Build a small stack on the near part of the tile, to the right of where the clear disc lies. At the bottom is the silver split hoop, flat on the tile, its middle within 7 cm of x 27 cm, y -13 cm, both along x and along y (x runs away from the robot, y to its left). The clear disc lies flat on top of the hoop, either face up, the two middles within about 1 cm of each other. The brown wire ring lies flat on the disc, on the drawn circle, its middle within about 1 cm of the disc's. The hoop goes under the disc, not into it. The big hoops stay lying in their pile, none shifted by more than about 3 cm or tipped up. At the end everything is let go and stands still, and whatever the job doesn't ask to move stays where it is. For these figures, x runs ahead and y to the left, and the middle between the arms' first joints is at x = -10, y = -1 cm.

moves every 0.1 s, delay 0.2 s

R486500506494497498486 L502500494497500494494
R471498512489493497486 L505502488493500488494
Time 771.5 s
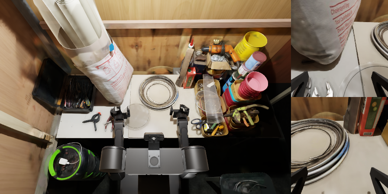C563 R564810389496536593600503503099e577809270 L450811386496536593600500504099e443809266

R469489516494492498492 L502498489495499491495
R466490517494492498488 L504498487495499490494
R465500514489492496488 L506502484492499486494
R467498514492493498492 L503500487494499489500
R466496516492493498487 L504499487495499490494
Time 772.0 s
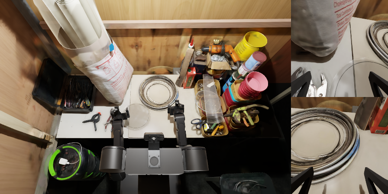C563 R553811393491555583599498513072e575809281 L451811382504547588598481506087e445809264

R466503514488492497487 L505501485493499487494
R467501515491492498493 L505501486494499489500
R466498516492492498488 L504501487494499490494e501499493
R465504513488492496488 L505501485493500487494e500499493
R466503514490493497493e495490535 L504501487494500491500
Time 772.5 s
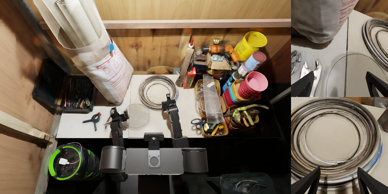C563 R540810400485568572597496524053e571807297 L453811377512554583592463510079e448809262

R465501515491492498488e496488537 L501501487494499491495
R465507514489491496488 L504502486493499488495
R472508514490493496493 L504502487495499489500
R466508513490492497490 L505502487495499489495e499499492
R462510512489492497490e489481536 L505503485493499488495e497498493
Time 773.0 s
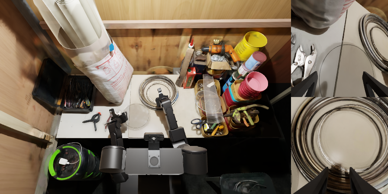C563 R525812406483581556594496535033e567802313 L454811371523559578584448515070e448809261

R465511513489493497494e492479537 L504502486493501490500
R468513514490492496492 L502501487494500491495
R468518513489493497492 L500502487494499491495
R464522511488493496495 L503502486494500490500
R475515506492495498500e492481524 L502503490496500493500e492498493
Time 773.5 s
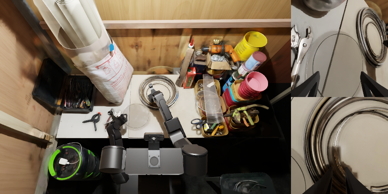C563 R511816413481590540589498546014e562794327 L456811366534562571572434522061e449809259

R489507502496498499500e504488515 L504503488495499491500e491497492
R504505501500499497500 L505505483491500487500
R508505502 L505505481490500485493
R503502501 L503505482491499485493
Re509494507 L504507482492499485493e488495487
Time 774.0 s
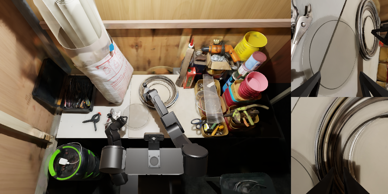C563 R504820414481593532587500549014e559788335 L459813360547561564556424532058e447808256

Re511493508 L505508483492499487500e483494486
R505500503501499497500 L500509484492501493500
R502499502 L501505489495501493500
L501505491496500493500e489496492
L501507490495500493500e486495490
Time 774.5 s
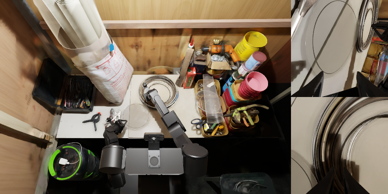C563 R504820414482593532586499550014e561786337 L461814354559556558539417541051e444807253

Re509493507 L499510488494501496500
Re511492508 L501509490495500495500
R504500502 L502508493496500496500e490496493
R502501500 L500507494497500498500e489496494
R499501498 L498507495
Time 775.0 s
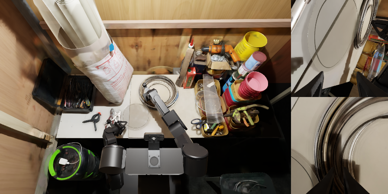C563 R504819414482593532586499550014e563785338 L462815351564552556528415545051e441806251

R498502498 L500505496
R499501498 L500505496
L500505496
L500505497
L500503499
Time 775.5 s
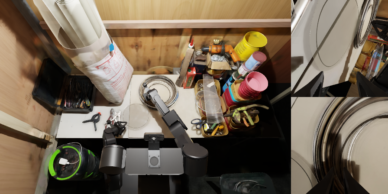C563 R504820414482593532586500550014e563785338 L461816350564553555529416546051e440805250

L500501499
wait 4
R500502500 L500503500
R500504500 L500506500
R500505500 L501509500
R500506500 L501509500e494498498
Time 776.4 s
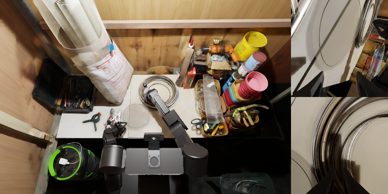C563 R504820414482593532586500550014e564784339 L461817350565553555530416546051e439805249

R501507500e505496504 L502509500e494498498
R501509499e506495505 L501509499
R505508502 L500509500
R505504505 L501509500
R502502504 L501507500
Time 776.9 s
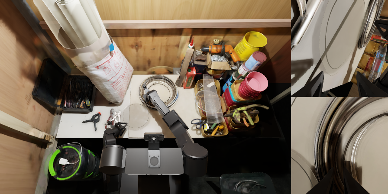C563 R503823413481593532586500551014e565784339 L461821350564554555531417546051e438804249

R502504503 L502507500
R501506503 L503507501
R501507502e503494505 L503509500
R501508502e503494506 L503509500
R504505504 L503507500
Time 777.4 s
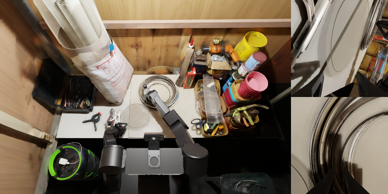C563 R503825413480593532586502550014e565784339 L461824350564554554532417546051e438804248

R505506505 L504504501
R504507503 L505502503
R503508502 L506501504
R502506502 L505500504
R502507501 L506499506
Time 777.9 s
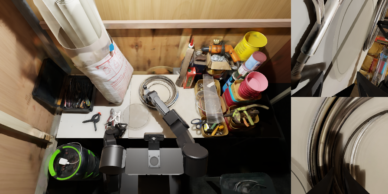C563 R503827414480593532586501550014e566783340 L461827350564555554532418547051e438804248

R501506501 L507498509
R501506500e502496504 L509497511
R500506500e502496504 L509497511
R503504502 L508498509
R504502505 L508498509
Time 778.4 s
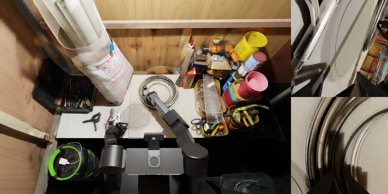C563 R503830413480593531586501551014e566782340 L462827352564555554532418547051e438805250

R504504504 L507498509
R504504503 L507498507
R504504502 L505498505
R504504502 L504498504
R504504502 L504498504
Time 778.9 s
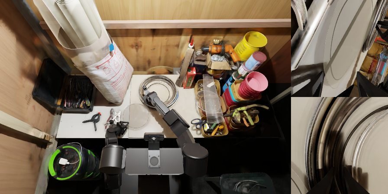C563 R503830414480592532586501551014e566782341 L463827354564555554531417547051e439806252

R504504502 L504498504
R504504501 L503498503
R503504501 L502499502
R503504500
R503503500
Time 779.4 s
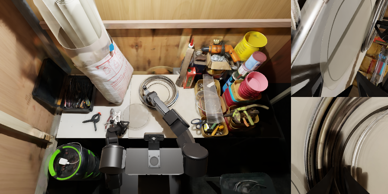C563 R503830414480593532586500551014e566782341 L464827355564554554530417547051e439806253

R503503499
R503503499
R503503500
R504502500
R504504500
R503504500
R504504500
R504505500
R504505500
R504505499
R503504499
R503504499
R503504500
R503504499
R503503499499501500494
R503501499500501500494
R504501500
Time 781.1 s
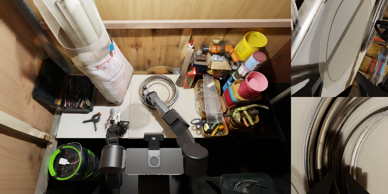C563 R503830415480592533586500551012e566781341 L464826355565554554530417547051e440806253

R503501500
R503502499
R503503499
R503503499
R503503499
R503503499
R503504498
R503503499
R503503499
R503503498
R503503498
R504501499
R505499500
R506499500
R506500501
R506501501
R505503501
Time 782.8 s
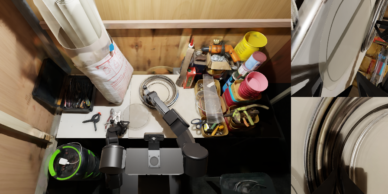C563 R503830415481592533586500551006e566781341 L464826355565554554530417547051e440806253

R505503501
R506504500
R506504500
R506504500
R506504500
R506503500
R506504500
R506504500
R506500500
R507496500
R507495501
R506494502
R503495502
R503495502
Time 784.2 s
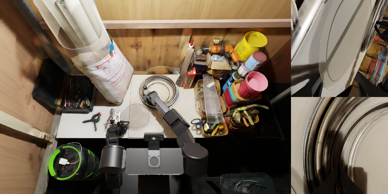C563 R504830415481593533586500551006e566781341 L464826355565554554530417547051e440806253

R502498502
R502500502
R500501501
R493501499
R491499499e497497503
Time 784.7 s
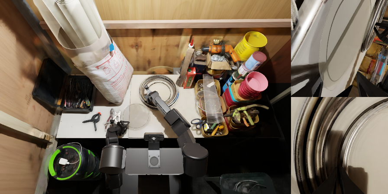C563 R508831416483593533587498549006e568781341 L464826355565554554530417547051e440806253

R491499498e497497503
R492497499
R493496500
R493497499
R493496500
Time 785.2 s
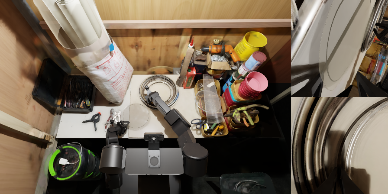C563 R507832415482593532587500549006e568781341 L464826355565554554530417547051e440806253

R493496500
R493496500
R493496500500499500494 L498499499503500497483
R493496500500499500494 L497498498505500495483
R492496500501498501495 L493501494507499493475
R492496500 L492502491508499492485
R493483499 L491506489506498492482
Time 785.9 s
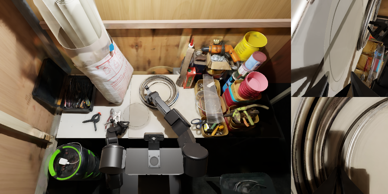C563 R507832415482593533587499549005e568781341 L465823356569544558526411537027e441806252

R493470498 L491504491506499491492
R491458496502497501496 L493505494503499495487
R490451495504495502496 L494507495499498499493
R490451496505495503496 L498504496
R486455489504493503496 L495495498501504499500
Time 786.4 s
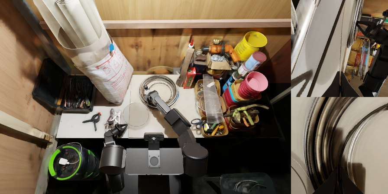C563 R506824412483594529586500551005e569780342 L463824354572531562515405529001e442805248

R485458482503492502496e511491505 L492488500502509497500
R484459479504491503496e513490506 L487484503504510497500
R484464476505488501496 L482486507504511500500
R482470471504487502496 L483492506502512500500e454490517
R479475466504487502496 L484495506501512500500e448486519
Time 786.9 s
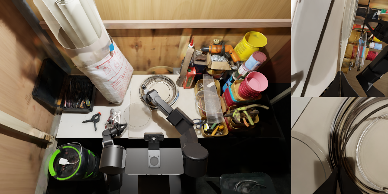C563 R502809403479594527580500560005e574778343 L462819354582524552514404523001e436804252

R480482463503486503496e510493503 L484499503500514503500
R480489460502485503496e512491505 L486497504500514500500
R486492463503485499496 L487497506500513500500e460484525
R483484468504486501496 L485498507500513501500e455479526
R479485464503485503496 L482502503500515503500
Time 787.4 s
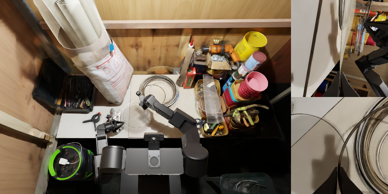C563 R495806388474594523567501574005e577776344 L457816356592520535515403518001e421801260

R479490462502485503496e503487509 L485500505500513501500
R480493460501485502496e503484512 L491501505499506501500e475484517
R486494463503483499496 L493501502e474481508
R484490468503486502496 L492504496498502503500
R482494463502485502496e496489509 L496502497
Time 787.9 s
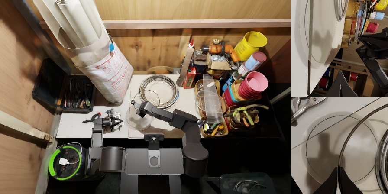C563 R487805371469594517547500588005e577772347 L453815358596521517519403514000e406793271

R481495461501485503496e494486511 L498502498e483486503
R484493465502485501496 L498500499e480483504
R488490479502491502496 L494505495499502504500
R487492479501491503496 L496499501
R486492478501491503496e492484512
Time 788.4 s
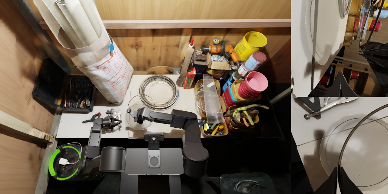C563 R481806358467594511531500595005e576769350 L452816357596522516520403515000e400788273

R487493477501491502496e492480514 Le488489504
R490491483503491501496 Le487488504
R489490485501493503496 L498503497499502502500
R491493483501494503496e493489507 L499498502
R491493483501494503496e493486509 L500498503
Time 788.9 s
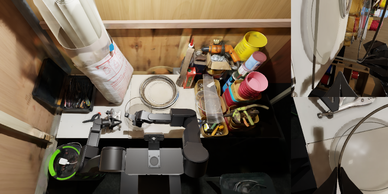C563 R479806352466594508522499598005e573764353 L452816357596522516520403515000e397786273

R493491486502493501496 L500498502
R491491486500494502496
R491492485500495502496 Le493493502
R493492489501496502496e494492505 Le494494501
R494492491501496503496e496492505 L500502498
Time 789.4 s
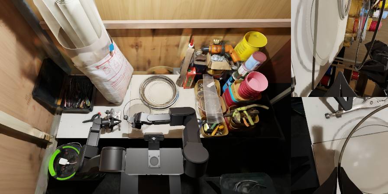C563 R477807349465594507518500598005e572761355 L452815358596521517519403514000e397785274

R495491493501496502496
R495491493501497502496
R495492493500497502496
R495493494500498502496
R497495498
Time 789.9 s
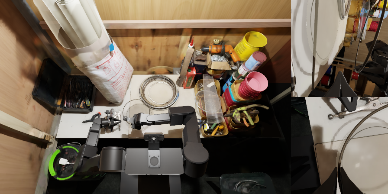C563 R476806347464593506515499599005e571760356 L451815358596521517519403514000e395784274

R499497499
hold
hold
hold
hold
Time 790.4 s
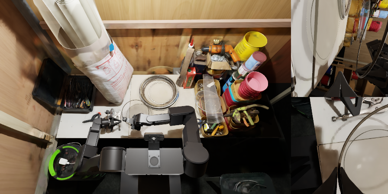C563 R475805346464593506514499599005e572759356 L452815358596521516519403514000e395784273

R508496504 L505498498498493504514
R515494507 L510496496497487508514
R525490512 L515491486498489510526
R531490516 L514488489499489510515
R522493512e522482503 L509488493500494506508e504502484
R517493510e518481503 L510491493500494506513e507505484
R518494507 L510494498499488506512
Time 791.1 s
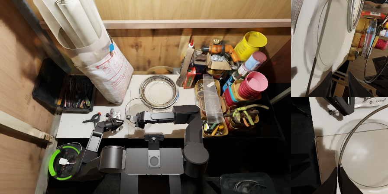C563 R484801350463593505515501599005e579755356 L457815355586537534530408526025e395783265

R517498505 L515494492500493503508
R514500506 L515496492500493504510
R508498504 L511500495498489507510
R507498503 L513497493499493504506
R506499504e506490502 L513496495500496502506
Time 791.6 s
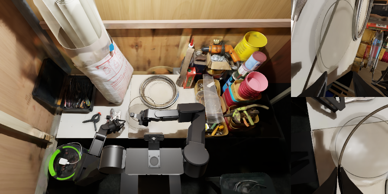C563 R489799351464593505514500599005e584750357 L459817354572550548535414536044e398785260

R505500504e504489503 L507502497499495503505
R505501503 L509503495499495502500
R504503500 L510504494499495502500
R504504499 L510504494499495502500
R504504500 L509502495499497501500
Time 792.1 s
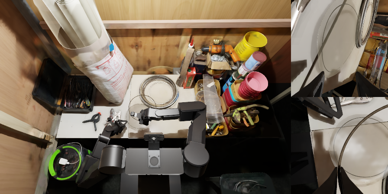C563 R489798352463593506514499599005e585747358 L462817354564554555536416541049e401787258

R504504500 L507500496
R502503500 L503499498
R501502499
hold
hold
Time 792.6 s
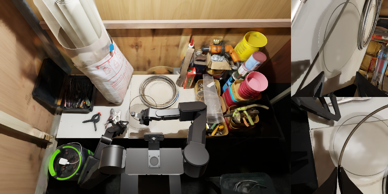C563 R490798352463593506514499599005e586747357 L463818353562555556536417542049e403789257

hold
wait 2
L500503500
L500506500
L500509500
L500512500
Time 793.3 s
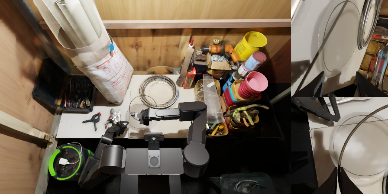C563 R490798352463593506514499599005e586747357 L464818353562555556536416541049e404789256

L500513500
L499513500499500501500
L499511500
L499511500
L500511500
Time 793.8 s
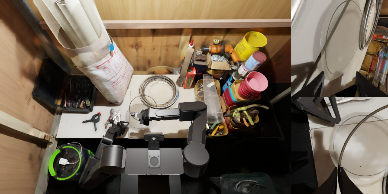C563 R490798352463593506514499599005e586747357 L464821353562555556537417541049e405790256

L500512500
L499513500
L499511500
L500508501
L503505503
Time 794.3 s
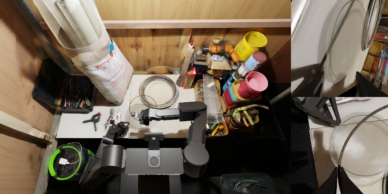C563 R490798352463593506514499599005e586747357 L465825353562555556537417541049e405791256

L504504506
L504503508
L504501510
L504500510
L504501507
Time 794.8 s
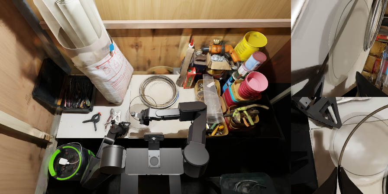C563 R490798352463593506514499599005e586747357 L466826354562555556537417542049e406792258

L503501508
L503502508
L504501510
L502500507
L501501505
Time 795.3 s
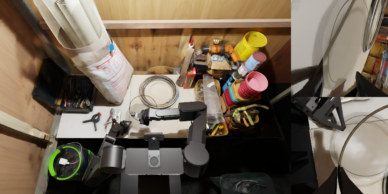C563 R490798352463593506514499599005e586747357 L469826356562556556537417542049e408793260

L499501503
L500501503
L499501504
L499501504
L499500503
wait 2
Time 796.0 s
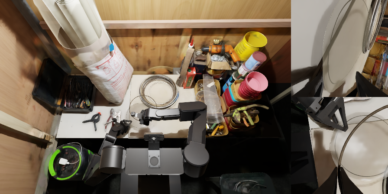C563 R490798352463593506514499599005e586747357 L469826358561556556537417542049e408794261

hold
L500499500503500498485
L500498499505500495485
L498500497506499493475
L495503494506499491485
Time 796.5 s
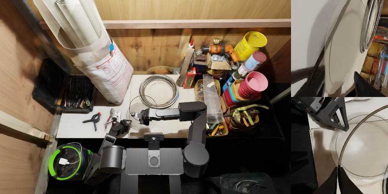C563 R490798352463593506514499599005e586747357 L470824359564550558535414536033e409794260

L494504494506499491483
L493504495505498492492
L495505496502498495486
Re499495502 L496506497499499499492
Re499495502 L497503497
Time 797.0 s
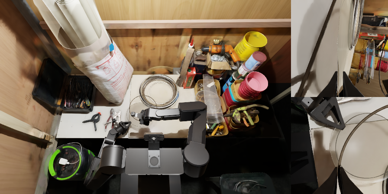C563 R490798352463593506514499599005e586747357 L469824358569534564522406526002e411794255

L497502498
R499496503 L497502498
R492498501 L489492498501505498499
R486501498 L481482498503510495499
R476506492 L470483504504514498499
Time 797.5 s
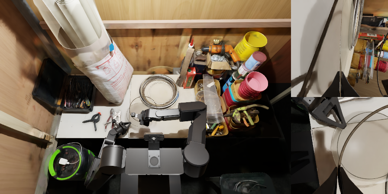C563 R490799352463593505515500599005e584748358 L470822357573531561519405525001e409793256

R471511489 L467489509503515500499
R479511492 L476494511502509501499
R485514494499502499496 L480497509502508501499
R486513496 L483497505501511500499
R483513493 L479497510501509501499
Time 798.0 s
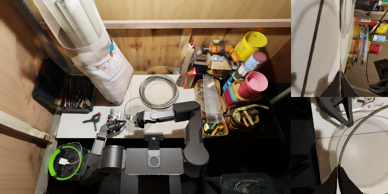C563 R481800349462592507514498599005e575749359 L460817357586525544520403516001e401788262

R487510493 L485497508501505501499e495497512
R492509497 L490500504500505501499
R495509500 L491498504501506500499
R494509499 L490496507501505500499
R493508497 L489497506501505500499
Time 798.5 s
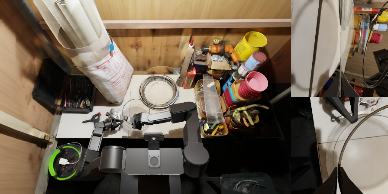C563 R477802347462592507514498599005e571751359 L455816359591525533522403514001e398786267

R493508497 L489498504501505501499
R494508498 L489499505500505501499
R495507498 L492498504500504501499
R496507498 L494499504
R497506499 L496498501
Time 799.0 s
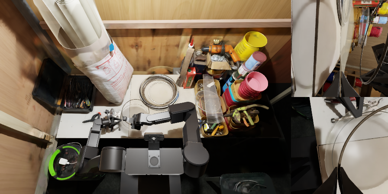C563 R475803346462592507514499599005e569752359 L451815361594524524522403511001e397786272

R497506499 L497498500
R497506499 L497498500
R497506499 L498498501
R498505499 L498498501
R499502500 L498498501
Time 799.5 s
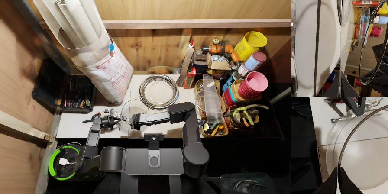C563 R475804346463593507515499599005e569753359 L451815361594524524522403511001e396785273

hold
hold
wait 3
R495508498
R491514496
R491517494
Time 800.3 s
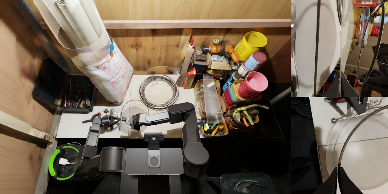C563 R474805346463593507515499599005e568753359 L450815361594525524523403510001e396785273

R494512496
R498509501
R499509501
R500509499
R500509498
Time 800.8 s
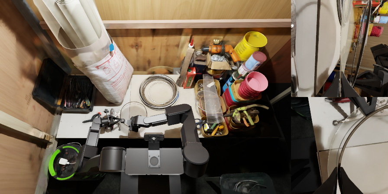C563 R471811345463593507516499599005e564757358 L450815361594525524523403510001e396785273

R499506499
R500506500
R500507500
R500506499
R501503499
